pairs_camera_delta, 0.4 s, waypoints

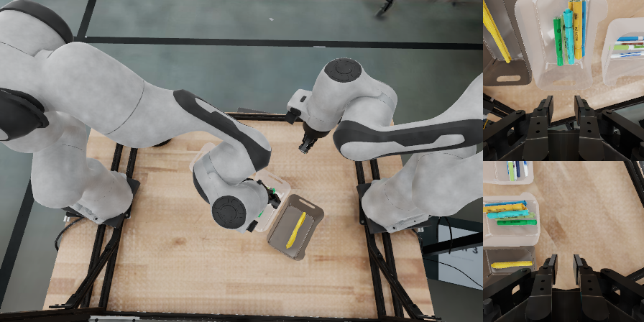R 198 -46 899, -2 42 91, 54 -76 37, 21. L 68 83 898, 28 -5 96, -83 -51 22, 27. Camera 1043, 2 -42 -91

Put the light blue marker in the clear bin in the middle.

done
